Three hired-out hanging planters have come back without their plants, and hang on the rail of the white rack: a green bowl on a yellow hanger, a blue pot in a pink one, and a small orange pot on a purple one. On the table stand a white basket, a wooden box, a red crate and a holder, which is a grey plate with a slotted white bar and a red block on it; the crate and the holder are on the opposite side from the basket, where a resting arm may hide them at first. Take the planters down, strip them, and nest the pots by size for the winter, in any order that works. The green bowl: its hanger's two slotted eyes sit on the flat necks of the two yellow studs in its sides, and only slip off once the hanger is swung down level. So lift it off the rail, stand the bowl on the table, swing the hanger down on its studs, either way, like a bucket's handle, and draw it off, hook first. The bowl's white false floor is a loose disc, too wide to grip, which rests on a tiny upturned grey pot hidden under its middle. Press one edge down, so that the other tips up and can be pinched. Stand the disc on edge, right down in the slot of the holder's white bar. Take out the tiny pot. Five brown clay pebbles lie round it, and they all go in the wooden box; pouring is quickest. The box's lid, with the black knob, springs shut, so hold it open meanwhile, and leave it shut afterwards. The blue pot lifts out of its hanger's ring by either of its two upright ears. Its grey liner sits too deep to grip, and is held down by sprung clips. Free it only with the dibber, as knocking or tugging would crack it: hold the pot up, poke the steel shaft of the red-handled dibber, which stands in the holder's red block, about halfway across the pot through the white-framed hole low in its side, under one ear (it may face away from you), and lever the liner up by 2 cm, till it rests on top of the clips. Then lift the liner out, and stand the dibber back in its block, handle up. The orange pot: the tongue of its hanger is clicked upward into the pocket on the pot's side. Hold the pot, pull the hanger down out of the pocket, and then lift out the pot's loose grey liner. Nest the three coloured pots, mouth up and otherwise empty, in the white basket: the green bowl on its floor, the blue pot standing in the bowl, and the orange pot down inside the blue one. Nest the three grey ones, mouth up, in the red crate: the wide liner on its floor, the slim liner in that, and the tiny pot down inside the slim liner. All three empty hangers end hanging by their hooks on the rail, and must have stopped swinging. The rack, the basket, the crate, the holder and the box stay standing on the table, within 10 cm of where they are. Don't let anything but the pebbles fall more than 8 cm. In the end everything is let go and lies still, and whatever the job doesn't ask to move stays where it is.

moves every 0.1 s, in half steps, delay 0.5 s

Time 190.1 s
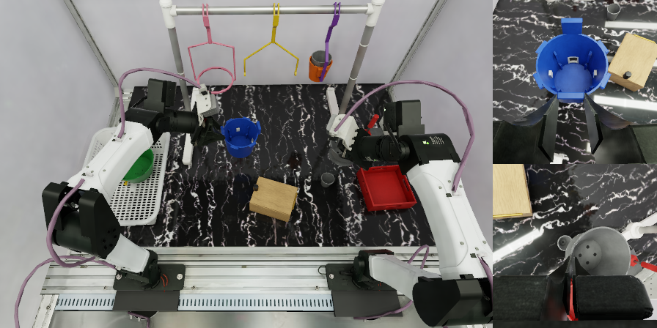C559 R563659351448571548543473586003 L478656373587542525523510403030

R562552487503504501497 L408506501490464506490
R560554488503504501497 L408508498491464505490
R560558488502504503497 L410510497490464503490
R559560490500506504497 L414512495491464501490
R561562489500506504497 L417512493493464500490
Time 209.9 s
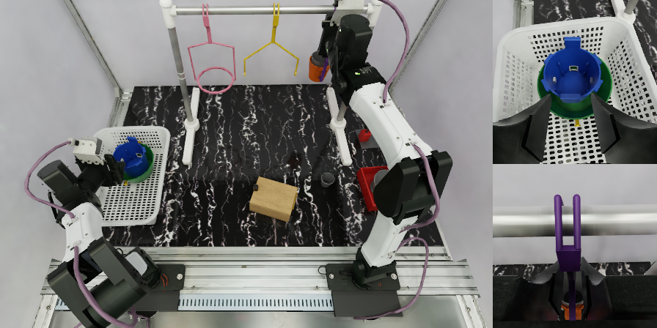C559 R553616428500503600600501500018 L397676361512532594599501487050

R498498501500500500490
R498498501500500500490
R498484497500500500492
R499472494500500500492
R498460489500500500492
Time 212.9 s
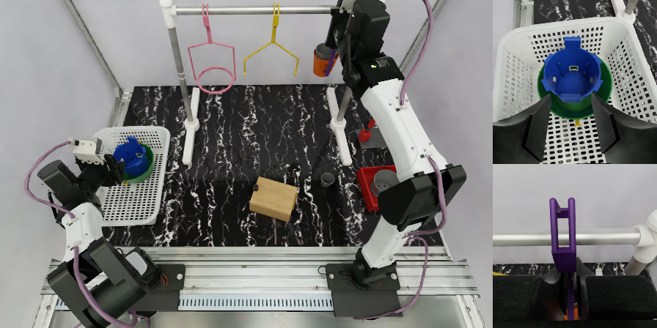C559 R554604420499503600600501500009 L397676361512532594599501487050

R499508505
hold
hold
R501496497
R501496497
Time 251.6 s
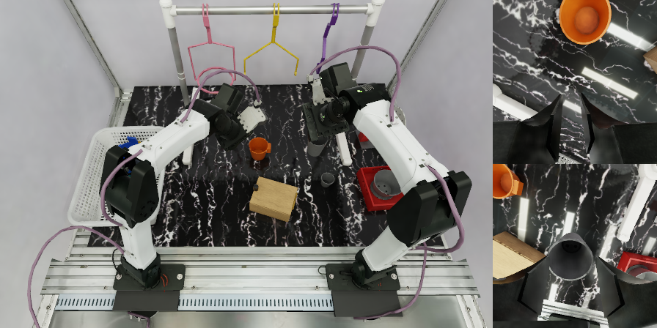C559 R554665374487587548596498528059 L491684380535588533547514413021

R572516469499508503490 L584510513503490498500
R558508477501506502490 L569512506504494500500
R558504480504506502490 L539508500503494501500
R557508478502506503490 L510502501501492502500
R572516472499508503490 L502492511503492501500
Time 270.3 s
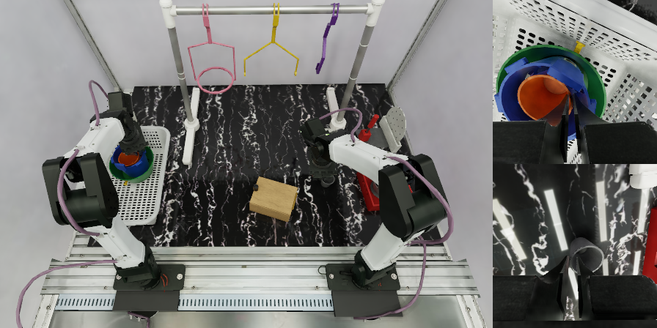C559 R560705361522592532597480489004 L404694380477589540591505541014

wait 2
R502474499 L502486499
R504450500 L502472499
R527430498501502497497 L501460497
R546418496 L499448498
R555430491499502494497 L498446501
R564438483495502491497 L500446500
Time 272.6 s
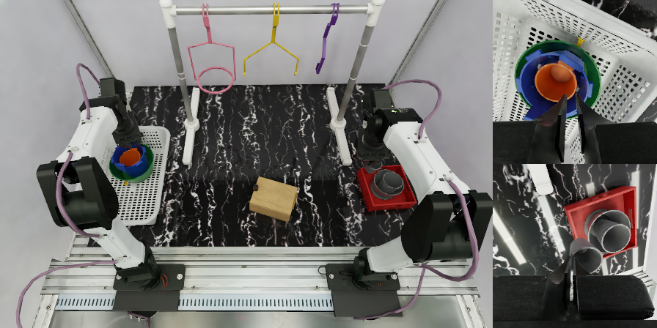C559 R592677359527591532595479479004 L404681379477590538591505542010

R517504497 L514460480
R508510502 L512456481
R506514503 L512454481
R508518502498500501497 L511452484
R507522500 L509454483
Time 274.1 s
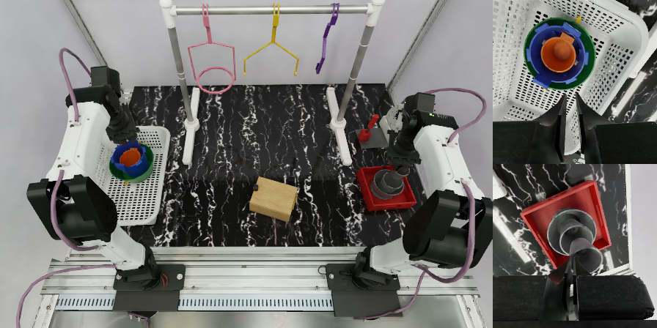C559 R608679355527592530594481473004 L409667372479590539591503542010

R500508500 L498494497
R500508500
R500506500 L498506501
R500506500 L499504503
L499504503
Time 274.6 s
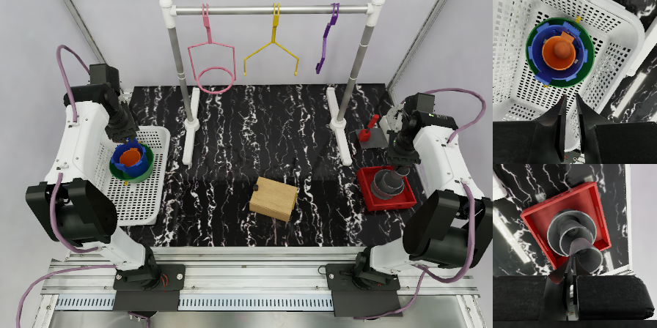C559 R608679355527592530595481474004 L409664371478589540591504542010

L499504503
L499504503
L499504503
L499504503
L499504503
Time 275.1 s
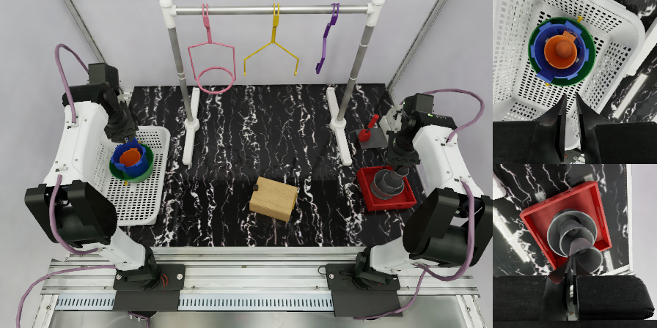C559 R608680355527592529595481474004 L409663371477589540591504542010

L499504503
L499504503
L499504503
L499504503
L499504503
L499504503
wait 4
R504512495499502505497
R508526490497502511497
R507538491497502511497
R501546495498500508497
R495546503
R495540508
R497526511
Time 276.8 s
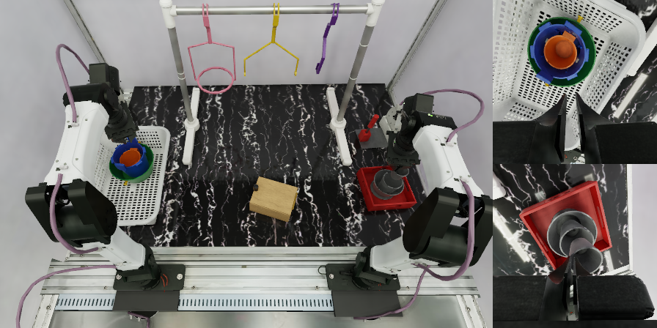C559 R609681355526592528595482473004 L409664371477589540591505542010

R498522513
R498520513
R499522510
R497520506
R498518508
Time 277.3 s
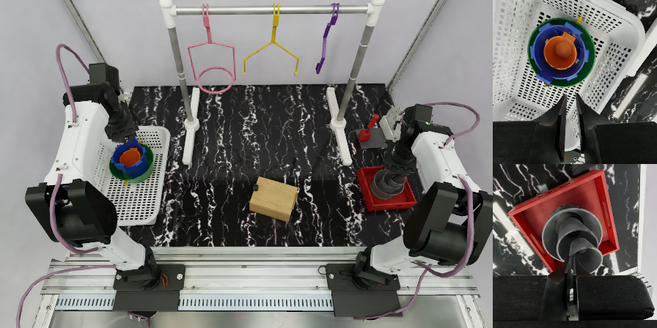C559 R609690353523594525595484473004 L409664371477589540591504542010

R497518506
R497518506
R497516506
R497510506
R497504506
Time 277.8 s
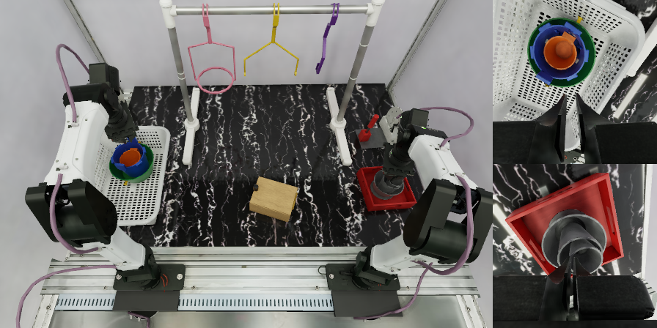C559 R609693353523594526595484473004 L409664371477589540591504542010

R497504502
R497502502
R497502502
R497502502
R497502502
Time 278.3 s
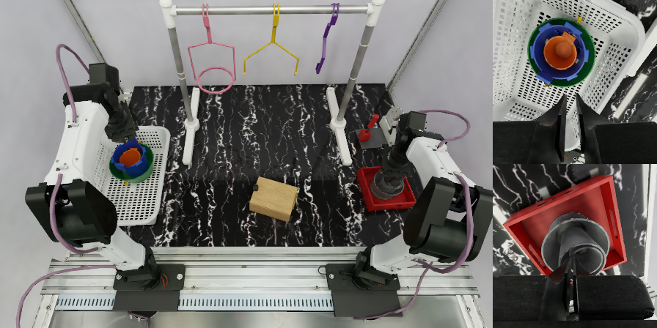C559 R609695354523594527595484473004 L409664371477589540591504542010

hold
R498502501501500502514
R500502500501500502505
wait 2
R502500496
R502500496
R502500496
R502500496
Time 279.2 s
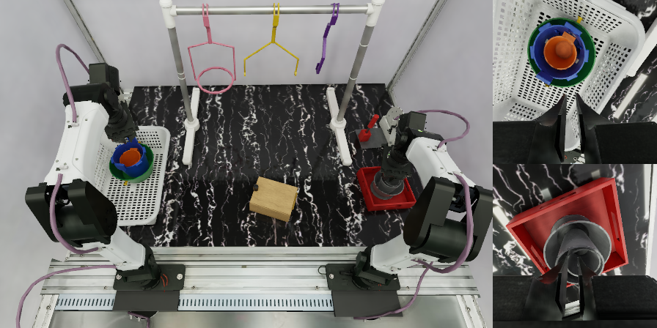C559 R609696355522593528595486473010 L409664371477589540591504542010

R502500496
R502500496
R502500496
R502486496
R502474496
R502460496 L502500499498500501540
R502448496 L502500499498500501540
R499428498 L500500500498500501529
R495414496
R490402487
R484394481
R487414482 L501496497
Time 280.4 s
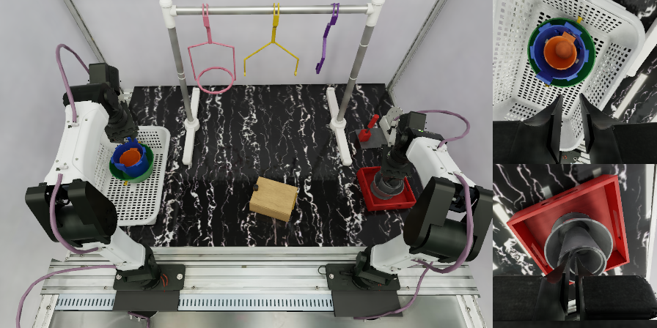C559 R608695353521594526595486474007 L409664371477589540591504542048

R482424478503502498540 L501496497
R479434476501502497540 L501496497
R477434477502502499532 L499496498
R482440485505502497505 L500496500
R485444486506504499500 L500496500
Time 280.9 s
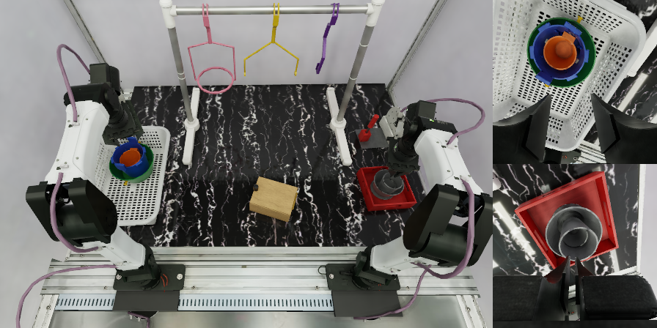C559 R608682353521594527595486474007 L409664372477589539591505542050

R487448487505504497500
R487448489506504499500
R488448491508502498500
R488450491508502498500
R488452491508502498500
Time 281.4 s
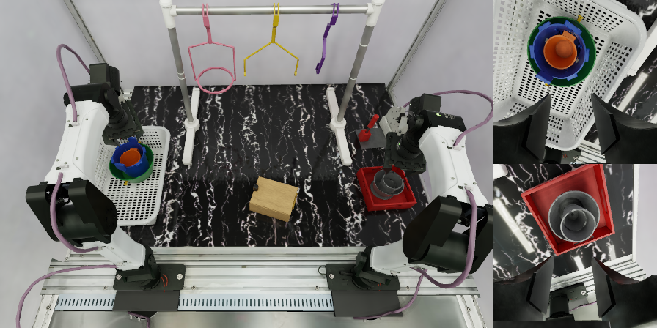C559 R606676349521594525596486474049 L409664371477589539591505542050

R487452494508502498500
R488456495508504498500
R491460496508504498500
R492464498508504498500
R495466499508502498500
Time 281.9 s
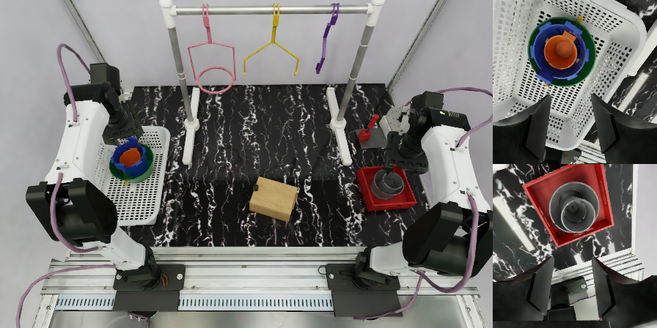C559 R605673347521595524596486474049 L409664371477589539591505542050

R496466500510502497500
R497466502510502497500
R497470502510502497500
R498482501505502497500
R499496498
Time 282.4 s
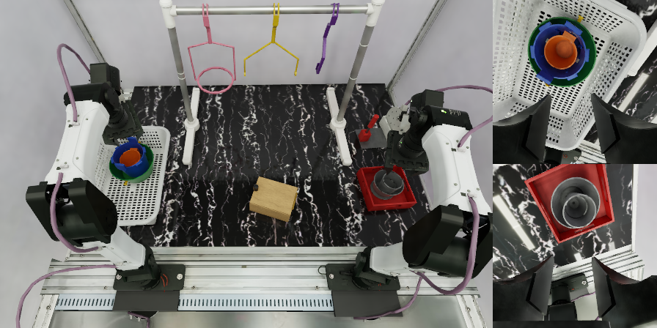C559 R604671346520595523596486474049 L409664371477589539591505542050

hold
R500504500
R501504502
R501504502
R499504503
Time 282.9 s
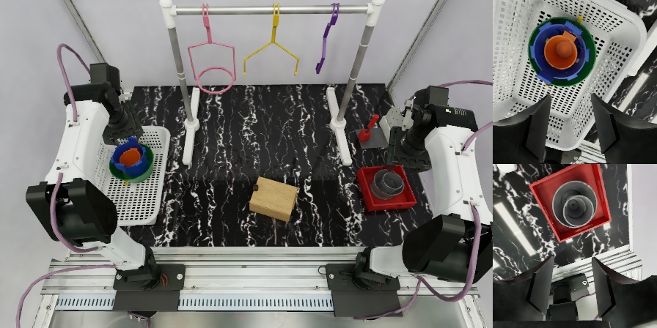C559 R603666346522593528595485473049 L409664371477589539591505542050

R499504503
R499504503
R501504502
R501504502
R501504502
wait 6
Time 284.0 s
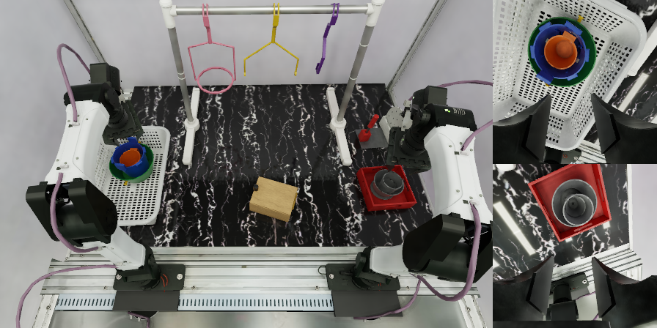C559 R603667346523594527595485473049 L409664371477589539591505542050

hold
hold
hold
hold
hold
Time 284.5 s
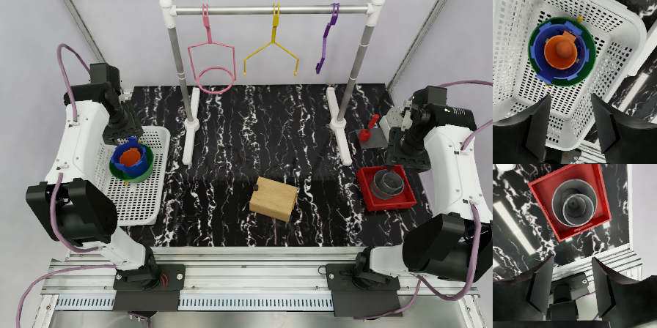C559 R603667346523594527595485473049 L409664371477589539591505542050

hold
hold
hold
hold
hold
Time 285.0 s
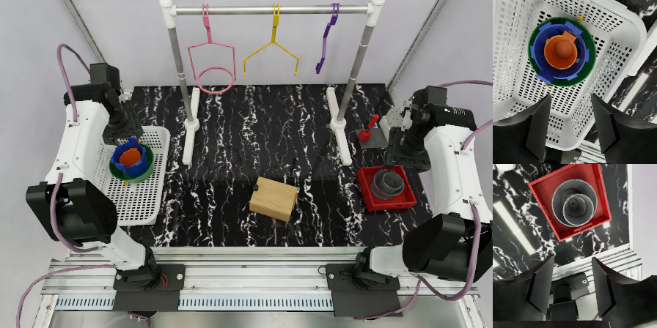C559 R603667346523594527595485473049 L409664371477589539591505542050

done
